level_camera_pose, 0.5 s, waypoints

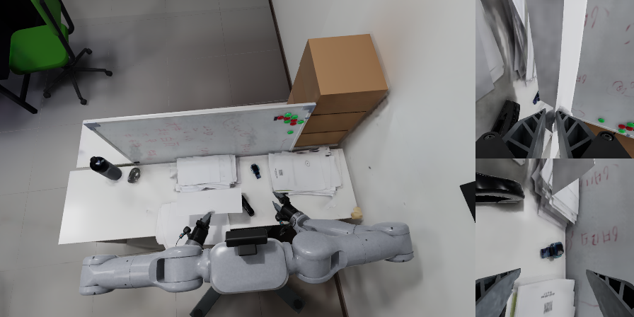R 165 1220 234, -53 48 70, -4 -84 54, 63. L -137 1181 151, 36 38 85, -1 -91 41, 9. Camera 1357, -1 94 34, 100 1 0
R541805308447548570496416554063 L466795288536538585499409541009

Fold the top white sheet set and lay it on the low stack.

R541805308447548570495416554064 L489794316534532588496407535000
